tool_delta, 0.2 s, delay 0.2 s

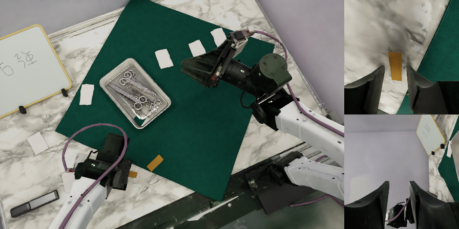R 41 525 249, -87 2 48, 1 100 -1, 34. L -154 759 -22, -17 99 2, 19 1 98, 39. Camera 774, 0 97 22, 100 0 0

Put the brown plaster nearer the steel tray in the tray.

R500500500500500500501 L500501501500500500461
